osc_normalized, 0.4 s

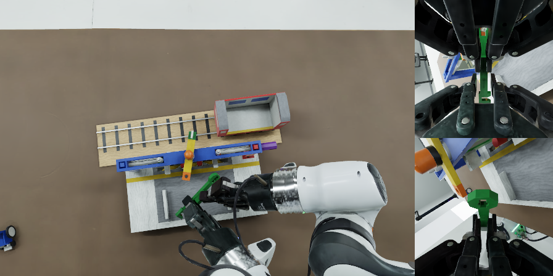R 420 10 209, -9 84 -53, -41 -52 -75, 9. L 403 44 192, 58 49 -65, -40 -53 -75, 25. Camera 454 15 873, 15 -1 -99, 0 -100 1

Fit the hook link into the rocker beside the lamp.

[-0.002, 0.000, -0.001, 0.000, 0.000, 0.000, 0.99, 0.001, 0.001, -0.001, -0.002, -0.003, -0.001, 1.00]
